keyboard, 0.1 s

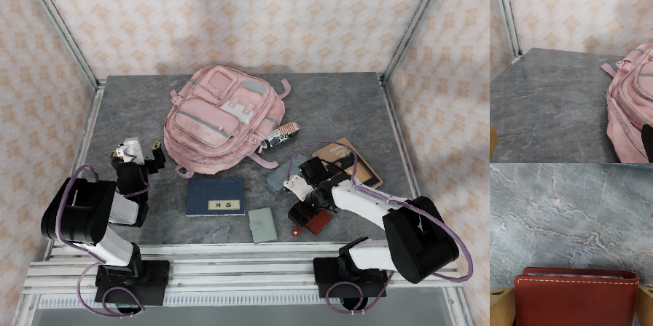R 179 944 369, -18 97 16, 67 0 74, 78. L -333 837 532, -18 18 97, 98 -3 19, 97. Camera 957, 0 87 49, 100 1 0

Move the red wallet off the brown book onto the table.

R> d1 s1 z13 L> d5 f5 s3 k2 e2 j1
